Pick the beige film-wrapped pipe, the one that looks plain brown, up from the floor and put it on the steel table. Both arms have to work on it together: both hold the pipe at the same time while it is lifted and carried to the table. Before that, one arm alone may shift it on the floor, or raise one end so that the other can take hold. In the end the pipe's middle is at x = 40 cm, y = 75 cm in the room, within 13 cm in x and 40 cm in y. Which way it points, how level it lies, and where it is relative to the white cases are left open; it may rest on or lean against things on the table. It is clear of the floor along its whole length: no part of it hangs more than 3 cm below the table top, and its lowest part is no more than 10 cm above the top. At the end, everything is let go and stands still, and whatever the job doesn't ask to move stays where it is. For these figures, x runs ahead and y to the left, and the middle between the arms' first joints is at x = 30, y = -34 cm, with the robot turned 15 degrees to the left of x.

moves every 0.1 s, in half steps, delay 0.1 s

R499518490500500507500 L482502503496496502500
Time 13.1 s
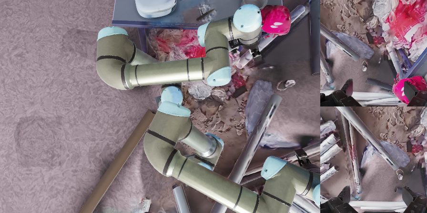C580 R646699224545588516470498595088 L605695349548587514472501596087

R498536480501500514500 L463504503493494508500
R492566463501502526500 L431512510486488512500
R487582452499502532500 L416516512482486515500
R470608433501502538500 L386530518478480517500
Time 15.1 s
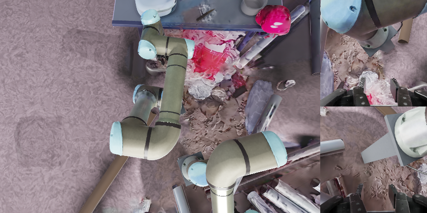C580 R583789162481590540504461592039 L507750351527593473411534530038

R372586456508514507492 L386594453479468499492
R367584465506514506485 L387594444481468500485
R367582469506514506492 L388594437478466501492
R365578480501514505485 L391594430478468501485
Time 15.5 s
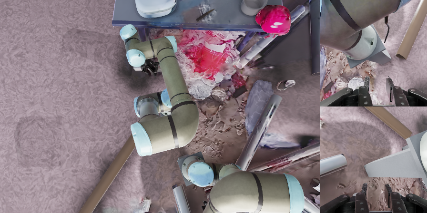C580 R559804155481588545514458589024 L486767341533589468407536505023

R367576485501514505493 L395592423479470499493
R365572496499514506486 L400590414481472500486
R365570500499514506492 L403590409483470501492
R367566511499514506486 L409590403483472501486
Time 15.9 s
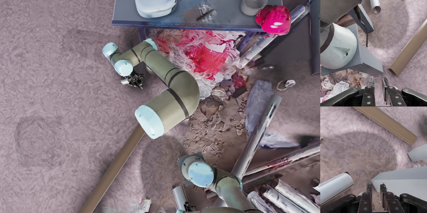C580 R537816153482587546523458588013 L469782328538585464408536486012

R369566517499514506493 L411590400484472500493
R371564525498512508491 L415588397484474500491
R372562530496512507500 L416588396485474502500
R378560536495510509500 L419588393485474502500
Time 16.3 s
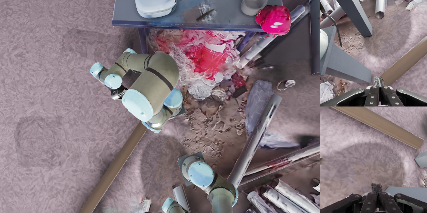C580 R509830157482587546533462586000 L451801307545581462413532464000

R379558539495510509500 L421588394486476503500
R384558545496510511500 L425590392486476503500
R387556549496510511500 L426592390487478506500
R395558554495510513500 L429594390487476506500
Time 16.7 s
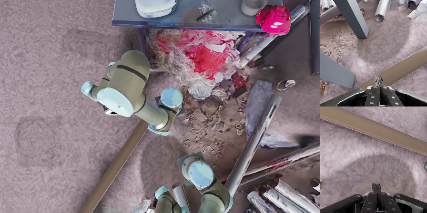C580 R488840164479587544541467585000 L437817287549579462419526448000

R398556558493508512500 L430594391489478507500
R403558561492508514500 L432596392489478507500
R407558561492506514500 L433598390489478507500
R412562561491506515500 L435600391489478507500
